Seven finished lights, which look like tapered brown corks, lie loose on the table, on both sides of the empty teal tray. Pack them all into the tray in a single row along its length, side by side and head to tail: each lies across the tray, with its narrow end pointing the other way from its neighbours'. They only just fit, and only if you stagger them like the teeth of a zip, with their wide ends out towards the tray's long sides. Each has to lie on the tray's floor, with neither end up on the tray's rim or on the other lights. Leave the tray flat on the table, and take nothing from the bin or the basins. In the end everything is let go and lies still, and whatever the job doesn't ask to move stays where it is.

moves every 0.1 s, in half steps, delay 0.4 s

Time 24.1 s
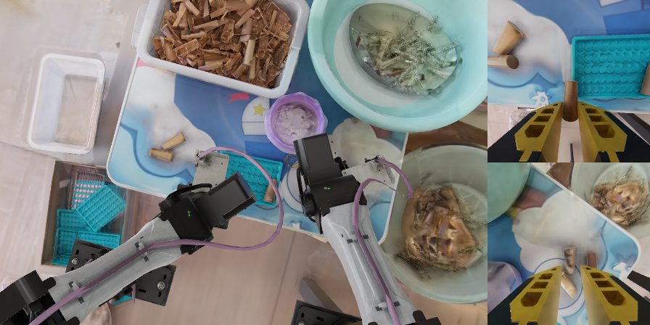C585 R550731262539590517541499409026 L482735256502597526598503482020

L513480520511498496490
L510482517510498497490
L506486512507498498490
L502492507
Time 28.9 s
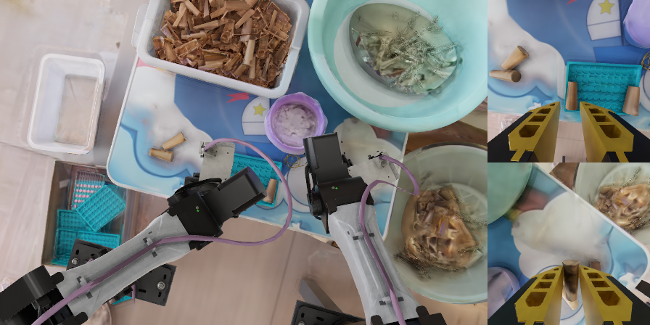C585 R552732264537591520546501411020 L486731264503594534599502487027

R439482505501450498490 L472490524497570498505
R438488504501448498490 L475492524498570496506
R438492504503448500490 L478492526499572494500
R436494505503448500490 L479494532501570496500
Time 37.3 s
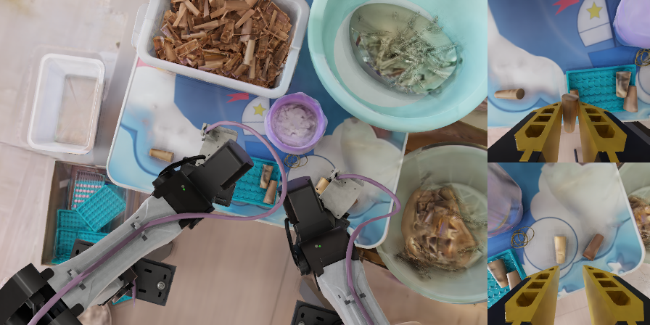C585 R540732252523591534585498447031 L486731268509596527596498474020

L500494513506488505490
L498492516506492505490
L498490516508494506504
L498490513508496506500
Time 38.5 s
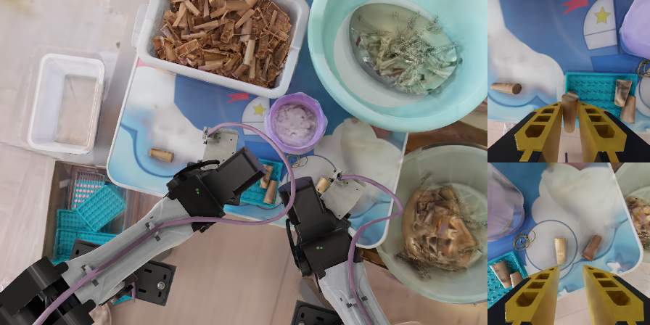C585 R540731252524591534584499445031 L488731268504595531599501485020

L500500500500500500490
L516504509501502498490
L532510521503502500504
L537524525
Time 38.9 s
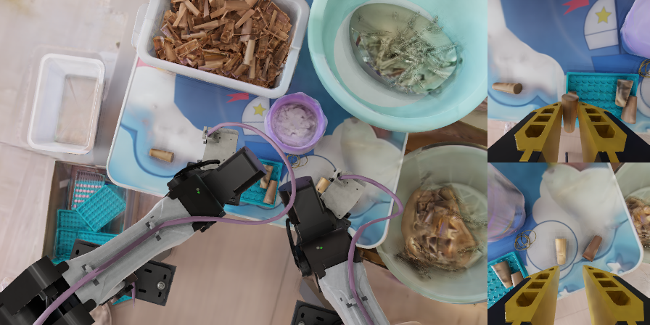C585 R540731252524591535584499445031 L487731268503595531599502485020

L537534525504502498490
L525532516505502496490
L519528511506502495504
L512522507505502494500
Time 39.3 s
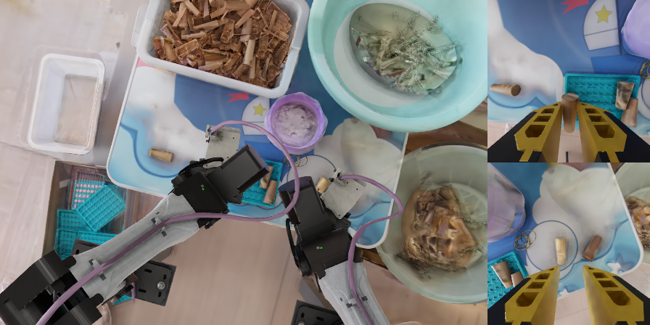C585 R540731252524591535584499445031 L489733269502595530599503485020

L505524504502502497490
L498520499
L500516497500500500504
L498512496
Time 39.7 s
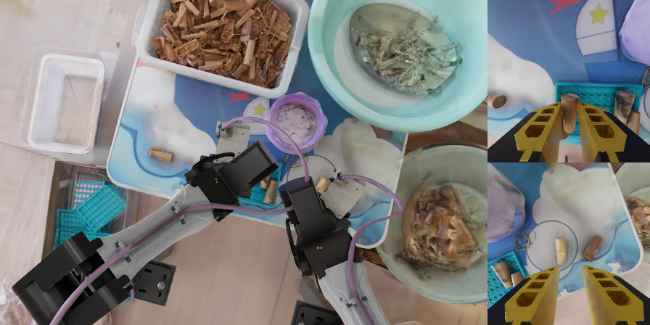C585 R540731252524591535584499445031 L493737272502595531599503485020

L496512495500500500490
L494512495
L494512495499500502504
L495508496499500502514
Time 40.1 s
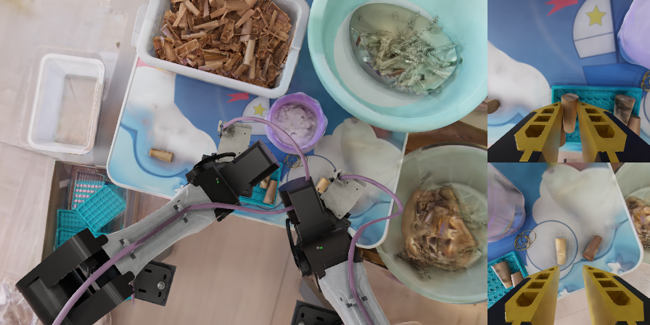C585 R540731252524591535584499445031 L493739272504595532599502485020

L498504499500500500506
hold
hold
hold
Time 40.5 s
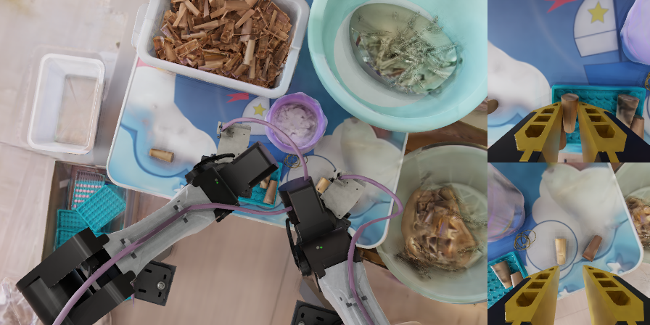C585 R540731252524591534584499445031 L493739272503595532599502485021

hold
hold
hold
hold
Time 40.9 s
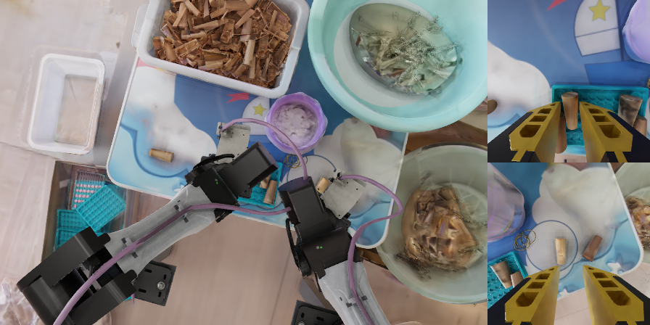C585 R540731252524591534584499445031 L493740272503595532599502485026

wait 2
L500488500
L500478500
L500458500
L503438502
L501428506500488497500
L495434506498476499500
L476450502494460501500
L460462500492450501500
R500504520 L452470501490444500500
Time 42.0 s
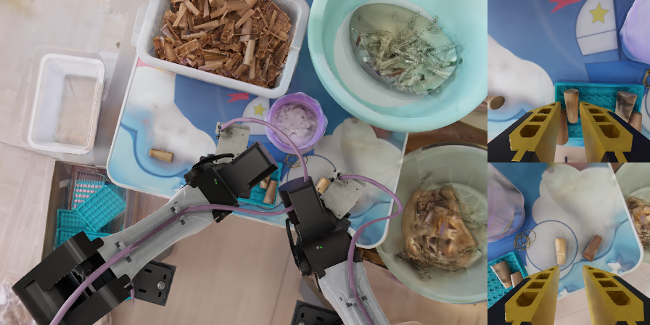C585 R540731252524591534584499445031 L493736272503595532599502485026

R500508540 L448470506491440498500
R500526550502502501500 L452472507492440497504
R500540547 L454474505492440497500
R497544530 L456478505494440495500
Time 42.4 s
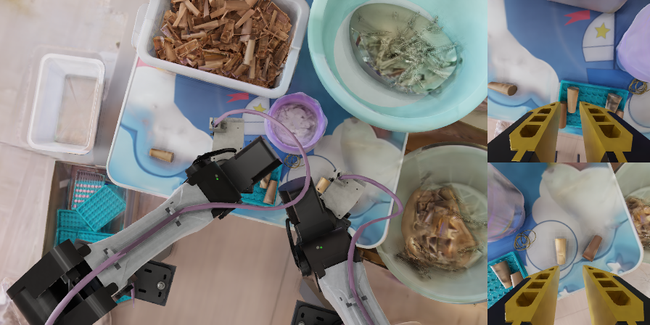C585 R540731253524591534584499445031 L491730272498596529600502501026

R496540519 L458480503492440494500
R496530509 L460482500492442494500
R500530500 L461484499490442493500
R502524494 L464488498490442490505
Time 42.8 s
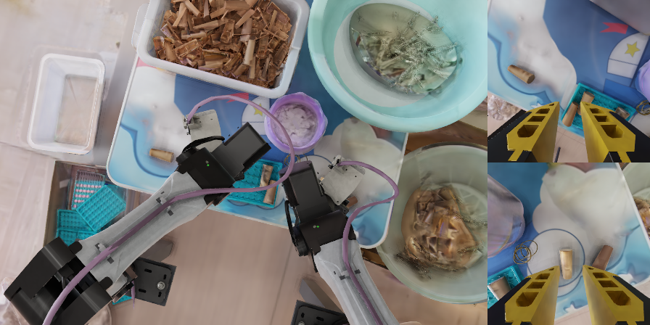C585 R540735259525591533582498443031 L483729273490597524596503529029

R502518491 L464490498490440490505
R502512491 L464492498491440488500
R503512490 L465492497491442488500
R504512488 L465496497490442487500
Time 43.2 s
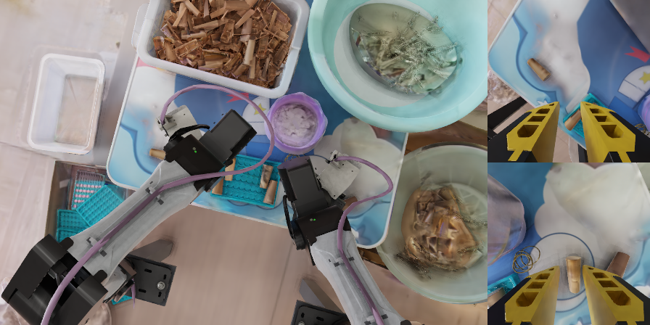C585 R540739262525590535582500443031 L476728274485597518583503555030

R502512487496498499500 L464498495490442487500
R504512488496498499492 L464504495490442487500
R502508491496498499492 L463510493491444488500
R498504496497498500484 L472518487490452490500
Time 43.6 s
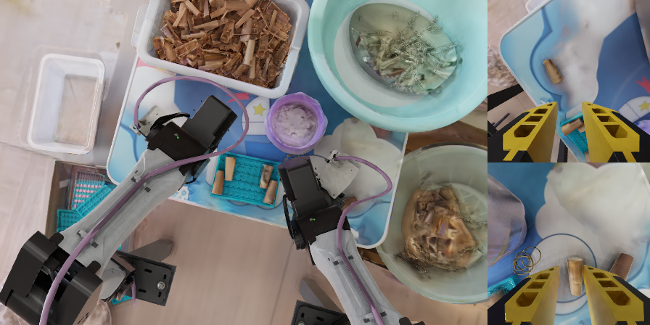C585 R540740262524590536582501443031 L470728276485598511564501577033

R498502499499500502488 L481524486490458490500
R498502499499500502492 L494516488493472492500
R498500499499500502493 L502510491495482494500
R498490499499500502493 L504506491495490494500
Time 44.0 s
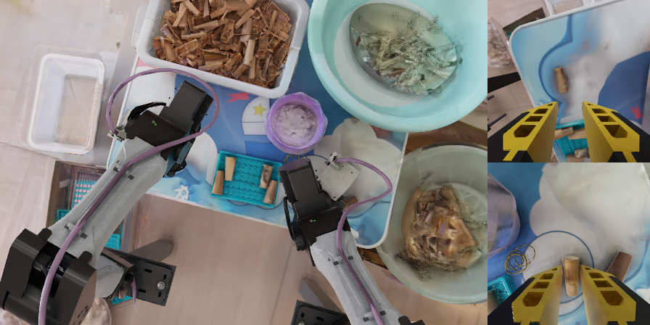C585 R540741261525590535583499444022 L463729277487599506540500592033

R498478499 L503506490494494495500
R498458499 L501504488492496497500
R498438503 L501504488492496497500
R474424508503490502490 L498504489494496498500
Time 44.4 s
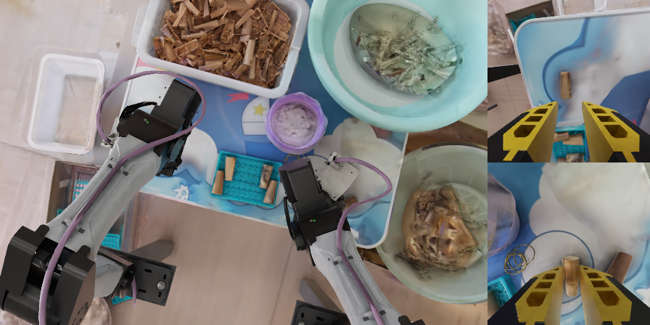C585 R540741261525590535583499444019 L462731277488599504528500596033

R450420510504480501490 L497502490494498498500
R452440504502480501490 L497500490
R438458499500474500490 L498500493
R430470500500472500490 L499500494
